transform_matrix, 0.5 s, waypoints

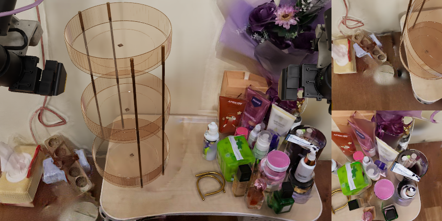R 294 -298 365, 63 -7 -77, -9 -100 2, 94. L 277 258 393, 61 -5 -79, -10 -99 -2, 94. Camera -225 -15 806, 72 2 -69, 3 -100 0
right matrix: 0.772 -0.086 0.629 0.294 -0.051 -0.996 -0.074 -0.298 0.633 0.025 -0.774 0.365; gripper: 0.094
left matrix: 0.782 -0.104 0.614 0.277 -0.091 -0.994 -0.052 0.258 0.616 -0.015 -0.787 0.393; gripper: 0.094

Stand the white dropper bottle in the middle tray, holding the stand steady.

right matrix: 0.666 -0.167 0.727 0.309 -0.103 -0.986 -0.132 -0.264 0.739 0.013 -0.674 0.335
left matrix: 0.669 -0.153 0.728 0.270 -0.106 -0.988 -0.110 0.196 0.736 -0.004 -0.677 0.387; gripper: 0.081
